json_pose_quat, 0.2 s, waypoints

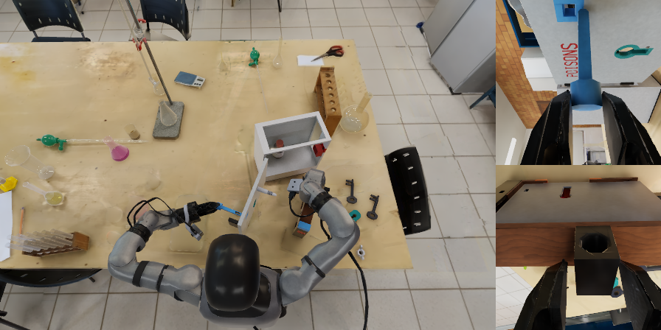R 283 -252 137, -8 -20 -98, 92 -38 0, 39. L 247 87 198, 28 -96 -2, 2 2 -100, 22. Camera -12 -25 1024, 44 1 -90, 0 -100 -1
{"right": {"position": [0.283, -0.252, 0.137], "rotation": [0.060, 0.827, 0.552, -0.088], "gripper": 0.039}, "left": {"position": [0.247, 0.087, 0.198], "rotation": [0.108, -0.094, 0.707, -0.693], "gripper": 0.022}}

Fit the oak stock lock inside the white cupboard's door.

{"right": {"position": [0.285, -0.245, 0.138], "rotation": [-0.021, 0.823, 0.566, 0.029], "gripper": 0.040}, "left": {"gripper": 0.010}}
